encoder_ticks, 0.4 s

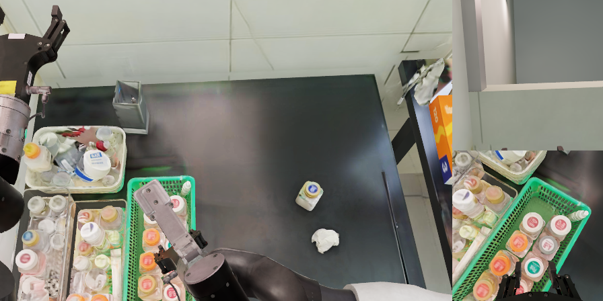R joints 33 13 -77 -106 87 41 -71, 321 115 95, 47 33 -82, 58 -82 0, 38. L joints -6 21 -6 -125 -27 40 10, 539 287 431, 100 0 2, 0 -100 0, 71. Camera 111 23 897, 44 0 -90, 0 -100 0
2422,2194,1173,839,3037,2510,1242,38,1977,2284,1984,623,1745,2499,2164,71

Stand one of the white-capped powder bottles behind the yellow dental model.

2410,2193,1156,883,2984,2491,1297,39,1977,2284,1984,623,1745,2499,2164,71
